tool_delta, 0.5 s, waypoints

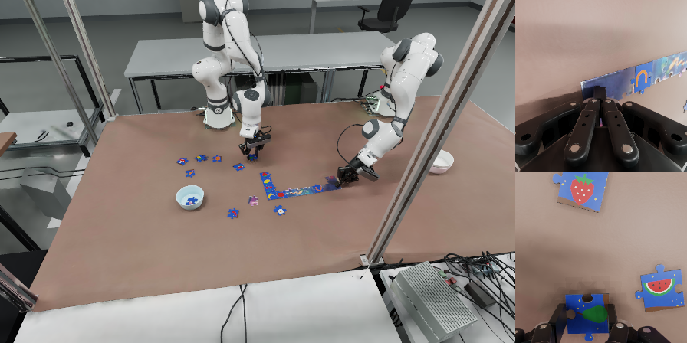R -28 959 1148, -1 100 0, -88 -1 -47, 44. L 377 971 959, -56 82 -8, -81 -57 -11, 0. Camera 987, 0 68 73, 100 0 0

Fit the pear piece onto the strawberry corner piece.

R498497492501500619489 L500498505500500500499
